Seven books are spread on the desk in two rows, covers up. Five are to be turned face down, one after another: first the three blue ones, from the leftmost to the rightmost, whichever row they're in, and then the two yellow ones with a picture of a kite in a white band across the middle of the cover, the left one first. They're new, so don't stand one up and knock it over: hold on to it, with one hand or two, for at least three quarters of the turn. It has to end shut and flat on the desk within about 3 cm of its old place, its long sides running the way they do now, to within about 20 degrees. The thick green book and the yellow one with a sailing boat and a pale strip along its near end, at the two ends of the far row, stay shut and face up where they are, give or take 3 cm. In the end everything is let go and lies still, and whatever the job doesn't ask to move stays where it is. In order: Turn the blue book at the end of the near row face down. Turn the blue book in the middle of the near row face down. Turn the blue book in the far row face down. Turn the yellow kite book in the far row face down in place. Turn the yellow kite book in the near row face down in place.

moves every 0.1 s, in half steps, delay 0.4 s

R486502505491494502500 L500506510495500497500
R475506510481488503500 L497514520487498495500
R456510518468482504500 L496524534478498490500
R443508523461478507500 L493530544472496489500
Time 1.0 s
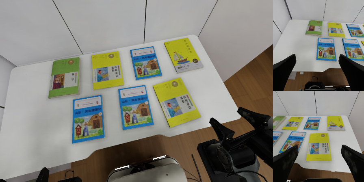C567 R567599275467549581594509533100 L427598234483554583597497522100

R427508527455476507500 L493538552471496484495
R417510529451474506500 L494542556469494482495
R403514531449474506500 L493548560468492480488
R395518531450474502500 L493552562468492480490
R385524531452480500492 L491556562469492478483
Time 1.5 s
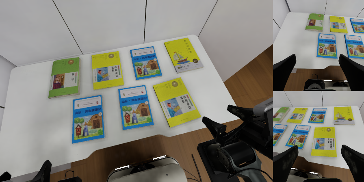C567 R560602278459563566590517540100 L426602238484565575597496524099

R379530529453484498492 L491560562470490478487
R367540528457486498492 L491564562473490477480
R361546527458486494500 L490564564477488478485
R354556523465488493494 L488568563477486478479
R348564522467492494495 L484570562479484478485
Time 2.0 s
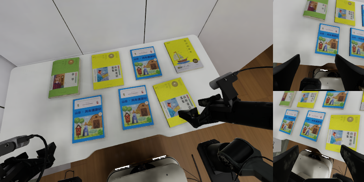C567 R540608284450582529582534545094 L423612250490583556595491531078

R343572518472494495493 L482572564480484481478
R341578516477496494495 L481574565482482481484
R341582509481498495488 L480578563484482482480
R341586508484500498490 L481582561486480482486
R345588502488502499495 L479580559489480485483
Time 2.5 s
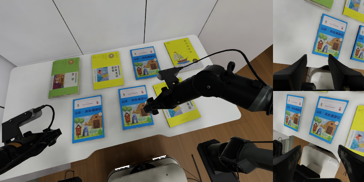C567 R511621289455589499581541542083 L421627261500593537590484541044

R347590501491502502500 L480582557489478485489
R358586497493502502500 L479580550491478487491
R367584495495502505500 L480578547491478487495
R384576494495502505500 L481572543492480490493
R396570495495504503500 L484568539492480490500
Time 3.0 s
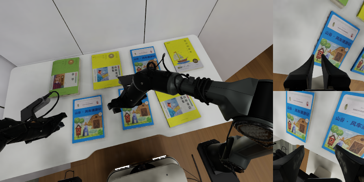C567 R479640291459590487582543539071 L417644272508597524581480555013

R421554495494502500500 L488556530495480488500
R444542494495500497500 L492546523495482488500
R473530493492496490500 L496534516495484488500
R492526492491496485500 L498528510495486488500
R502522492494496484500 L499522504495488488500
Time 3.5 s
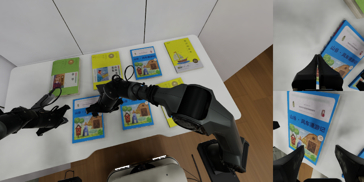C567 R454657291457589484581546536070 L413659280513598518571478567000

R506522491495496486500 L502520500494490490500
R506514493496496491500 L504512501496494493500
R506510493498496493500 L504508499497496495500
R506510493499498496500 L504508499
R508510494 L504508499
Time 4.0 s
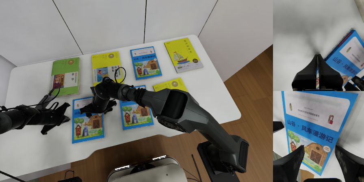C567 R448663291461590480584544533070 L412666283517597517562476574000

R508510494 L505508497
R506510493 L505508497
R506510493 L505508497
R506510493 L505506497
R506508493 L505506497
R506508493 L505508497
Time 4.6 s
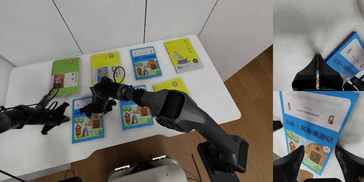C567 R448663291463590479584542534070 L412666283519597517560475576000

R505508495 L505506497
R505508495 L505506497
R505506495 L505508497
R505506497 L505506497
R503506497 L505506497
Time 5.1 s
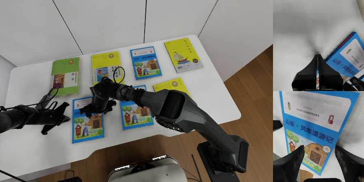C567 R448663290463591480584542534070 L412666283519597517560475576000

R503506497 L505506497
R503506497 L505506497
R500498494 L510498494497502497500
R496492491 L517490490497504497500
R494494490 L521492491496506499500
R495498488 L525496492498508500500
R492498490 L524496494498508500500
R490500491 L522498493499508498500
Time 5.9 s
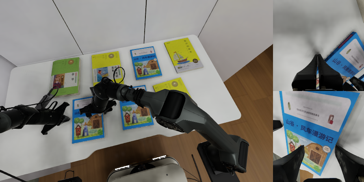C567 R448663290463591480584542535070 L412666283519597516559475576000

R488500491498498501500 L520498493499506498500
R486502488 L521498491497506497500
R481498487496498507500 L523498489497506495500
R475494485495500511500 L524498487495504495500
R465462485495502521500 L524498485496504493500
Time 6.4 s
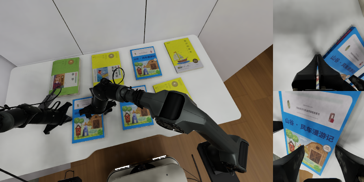C567 R448663290464591480584541535070 L415666283520597515562476575000

R454432484494504532500 L529498485494504492500
R446398486500504541500 L531498483494504492500
R438364491506504549500 L533498482492504490500
R438360499526498554500 L533498482492504490500
R438364507541492558500 L535498482492504490500
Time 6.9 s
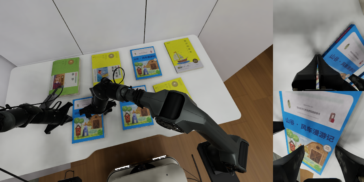C567 R448663289462590478584544533070 L416666283521597514562475574000

R442382508563484559500 L535498482492504490500
R446394509579480561500 L535498482492504490500
R447404507594478563500 L535498482494506490500
R447406507602478563500 L535498482494506490500
R445408505595486563500 L533498482492504490500
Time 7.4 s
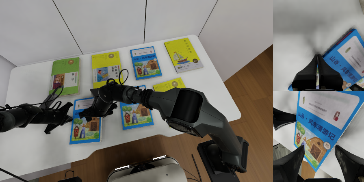C567 R449655284450585483575552542070 L416666283521597514562475574000

R443404504586494567500 L533498482494504492500
R443406504558512572500 L529498485494504492500
R445408507534524577500 L525498484494504492500
R447404514500540582500 L520498485495502495500
R454400519477548585500 L516498487495502495500
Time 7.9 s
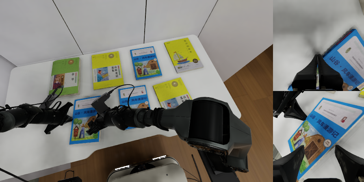C567 R450655282434574514557538573070 L416666283521597515562475574000

R460396527453552587500 L513498489497502497500
R465394532438550590500 L511498488
R466400535431540584500 L511498490
R467408533431530578500 L511498490
R463422526443510562500 L511498488497502497500
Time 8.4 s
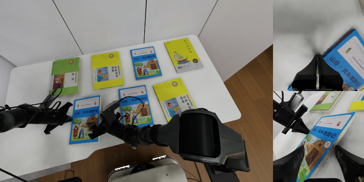C567 R449652283419544539558559556070 L415666283521597515562475575000

R458430520454492550500 L511498488
R453440513475476535500 L511498490
R451446513488468524500 L509498490
R469480515498470510460 L500494490498500500500
R489510520501476496460 L494486492500498502500
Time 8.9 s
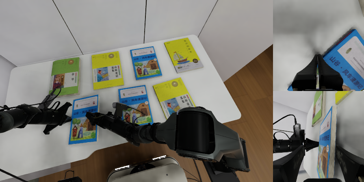C567 R448649287414533539539592507070 L415666283520597515561475575000

R492498523504486499460 L494488492
R484474523505494505465 L498490493
R478454523507498514477 L500490494
R480458522507500512487 L500490494
R481460520507500512487 L500490494
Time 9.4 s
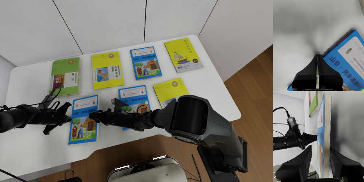C567 R447655287410538520540592504029 L414666283520597515560476576000

R483460520508502510487 L501492494
R485464519506502510490 L501494494
R488470516504502507490 L501496496
R492476515504502507490 L503498497
R493480511503502505490
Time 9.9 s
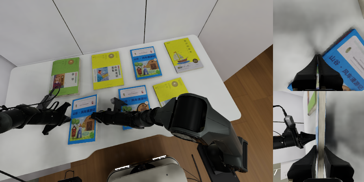C567 R446655287409538517539592505013 L414665283520597515560476576000

R496482507
R495484505
R496488501
R496490499
R496492499
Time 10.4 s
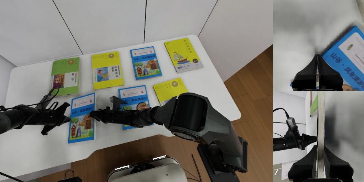C567 R445653289409536518538592506012 L413664282519597515561476576000

R496492499
R496494499
R498494500
R498494500
R498496500
R498496500
R498496500
R498496500
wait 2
R489470501512494509490 L481484501501488496500
R482444506525488517490 L462468503503474495500
R475420508542480523490 L443452506506458491500
R471404507555476526490 L426442514509446490500
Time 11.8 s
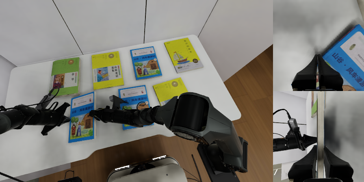C567 R445652289408536519537592507012 L413664282519597515561476576000

R474404504567472527490 L411444519510440492500
R480410499576470525490 L400448520512438495500
R486424497585470521490 L404458519511444497514
R491434496592470521490 L411466519509450496507
R496448493598470519490 L428472523509466498510
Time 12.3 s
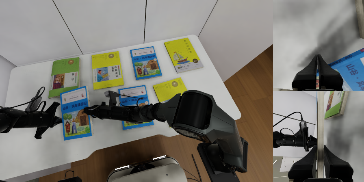C567 R441639291403521516525592531012 L407658281522596519542473587000

R498462491603472518490 L444478527506476500506
R501484488606472514490 L464486530506490501518
R503504486608474513490 L476490531504496501515
R510520486609474511490 L490492532503506503523
R512526486611474511490 L499492535503512505516
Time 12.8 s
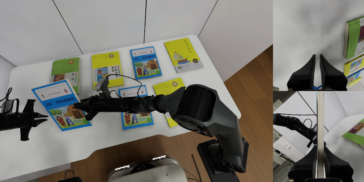C567 R437622292400500500500557582012 L392652282519594529511469594011

R516538487609474511490 L514494536503518505521
R516548487609474511490 L520496536503522505515
R519564488605472508490 L528496536502526507522
R521576491602472505490 L532496535502528507515
R522586493596472504490 L534496535502530507507
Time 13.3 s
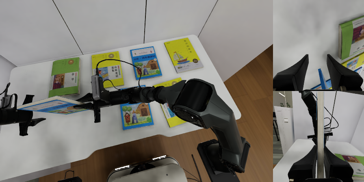C567 R438620288403499476477475594012 L392651288521593529514468594048

R524594496593472501490 L537496534503530505500
R525600500585472497490 L537498532503528505500
R524606504581474491490 L538498530503526505500
R523606506569478487490 L531498526503522505500
R521602507562482483490 L525496525505518503500
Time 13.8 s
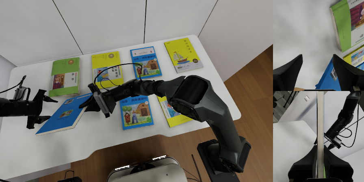C567 R442630285410515459466418546012 L402651293526594523532469589069

R521596507547488477505 L509496521505510503500
R519590507534494471500 L498496518505506503500
R511568505526502471514 L490496516505502503500
R504548499519506474500 L488496516505500503500
R501540494513514474517 L488496516505500505500
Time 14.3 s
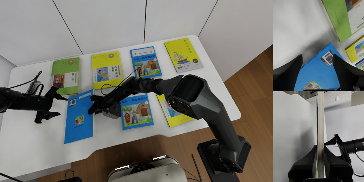C567 R447645285418538456459409498012 L410651295529594519544469584069

R503542497509522473509 L488496516505500505500
R507546498507526473526 L488496514505500503500
R511550499505526472522 L492498508
R516544500506526475525 L495500505
R520536503508524477515 L495500503
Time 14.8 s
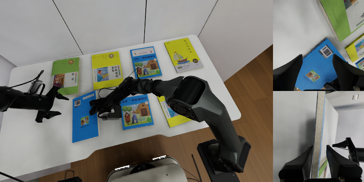C567 R447651285424554463449416482032 L411651296529594519546469583069

R528534505507522479507 L496500501
R533534508507520479500
R537538509505518481500
R539540510504516483500
R531540508502512484500
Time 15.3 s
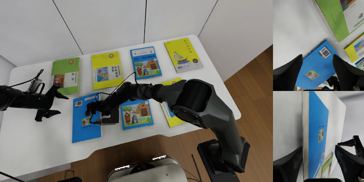C567 R447653285426563475439422485070 L410650297529594520547469583069

R523538506501510488500
R517536504501508488500
R519540505501508488500
R519542505501508488500
R519542505501508488500
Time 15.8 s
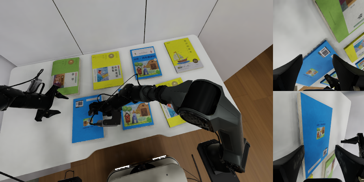C567 R451652286428567481435426487070 L410651297528594520547468582069

R516538502500506490500
R511528499500504492500
R507520498499502496500
R503512497
R502506499
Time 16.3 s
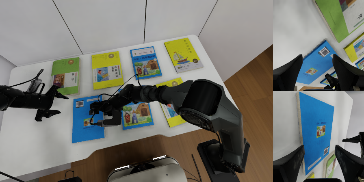C567 R452654286429569483433427487070 L410650297528594520547468582069

hold
hold
hold
R501486504487516501500 L516500504500506500500
R502474509477532502500 L531500508500512498500
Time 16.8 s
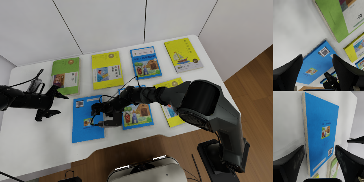C567 R453657286431570484430429489070 L410650297528594520547468582069

R510458519462554503500 L551498511499520498500
R515446531453570505500 L569498513499528496500
R529446540445584505492 L585496515499532496500
R541454550439592503492 L595496509500536494500
R560468558435600502486 L603496507500540494500
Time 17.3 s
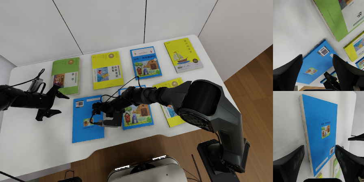C567 R454656286430570486429429501070 L412650298529594519549468581069

R571478563434604500489 L608494506502542492500
R585490565434608500483 L613496504502542492500
R593498565434612502487 L613496502502542492500
R603504559435614504482 L614498500503542495500
R610508556435616504487 L612498497503544495500
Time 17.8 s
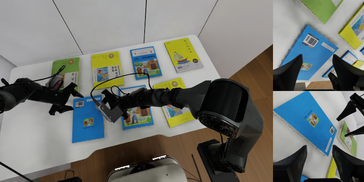C567 R461649294426568503450442564055 L429650300535593513565466568069

R613512549435616506482 L611502495503542495500
R615514543436616507488 L609506492505542495500
R613518533438616507487 L604514489505540497500
R611522526438618509492 L598518489507540498500
R605524516440618510493 L587524491507536498500
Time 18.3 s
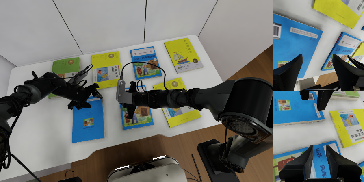C567 R483652307442577526526487596022 L453650301541591504582461542069

R598528510439616512500 L580528493509534498500
R584528503443612513496 L571530495510532500500
R572528500445608513500 L563532495510530502500
R550528498451602514500 L546532499510528502500
R533530498455596515500 L531532501509524504500
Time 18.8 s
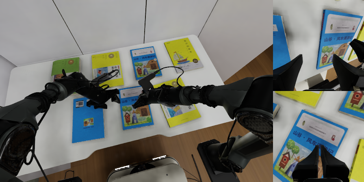C567 R505658311462587530584519551003 L471654298543590495589459520069

R516530500461580515500 L516528502509520506500
R507524504470570513500 L507524504509518506500
R500512508483544510500 L503516503505514503500
R498504510493522504500 L501508504503508503500
R500504508498508501500 L501504502501506502500
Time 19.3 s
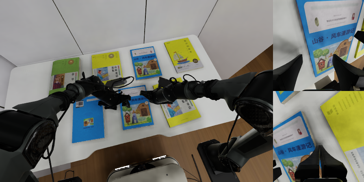C567 R518665310473594520591532473000 L481660297541591492591459501069

R500504508 L502504500
R502504509 L502504500
R502504507 L502504500
R502504507 L500504500
R503504505 L500504498
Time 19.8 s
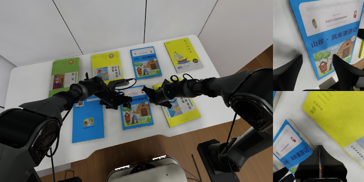C567 R519667309472595517580533450000 L481662298540592492592460495069

R503504505 L500504498
R503504505
R503504503
R503504503
R503504503
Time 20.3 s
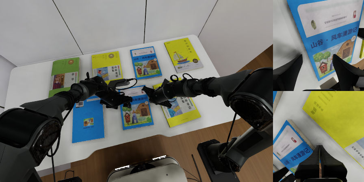C567 R518667310472595517580533450000 L482662298539592492592461493069

R501500496500498500500 L503506497
R496496491 L506508493
R493498486500494498500 L508508494
R492498483500494498500 L510508494
R488498483500492500500 L512508495
R486498480500492500500 L514508493
R486498480500492500500 L514508493496500499500
R488500483500492500500 L514508493495500497500
R487500484500494500500 L516504494495500495500
R487500484500494500500 L520500495496498493500
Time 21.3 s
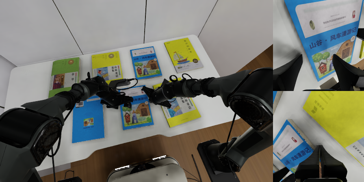C567 R518667310472595517580533450000 L482662298539592493592461493069

R485500484500494502500 L527480499499498489500
R484500483500494502500 L534462504501496486500
R482498483500492500500 L540444504511498488500
R481498485500494500500 L545424503519498488500
R482500483500494500500 L545420501536504497500
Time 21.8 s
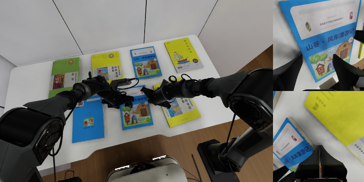C567 R517667309472595517581533451000 L484662298539592492591460493069

R480498483500494502500 L545424501552510507500
R479498484500492502500 L545438503573518514500
R482498483500492502500 L541446508587522516500
R482498483500494502500 L542448513595522507500
R479498484500494502500 L546446516600522496500
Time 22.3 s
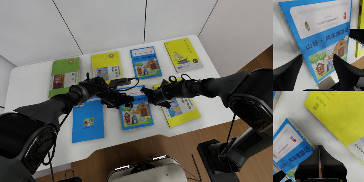C567 R517667309472595517581533451000 L484658297538593499592462491070

R481500485500494500500 L548444512594518478500
R482500483 L551442509587516464500
R483498485 L550438506567506447500
R485498486 L548436506549500436500
R488500489 L537436509524486420500
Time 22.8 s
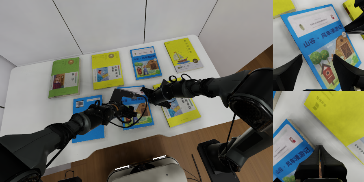C567 R517667309472595516581533451000 L484656295528587541593486466070

R490500489500496500500 L530432514509476407500
R494500490 L520430517491470397500
R496500491 L513430522477470393500
R496500493 L513434524468480397500
R498500493 L515440524463490402500
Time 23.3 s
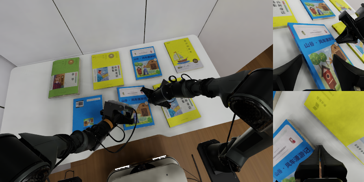C567 R517667309472595517581533451000 L485654294545558567589467469070

R498500493500498500500 L522450518466510421500
R499500496 L529458516470526437500
R501500496 L531472508481542462500
L528484505486550480500
R506494500500500500500 L508510502490544500460
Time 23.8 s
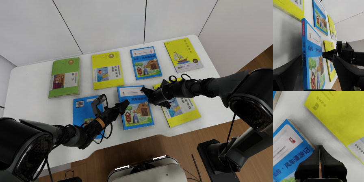C567 R517667309472595517581533451000 L483649298560541569553416504070

R510486502500502498500 L490532500491536512460
R510488500 L487524501495522511460
R506488501 L491506502501510504463
R502488500 L497488505504504499476
R502488500 L498482508507500498491
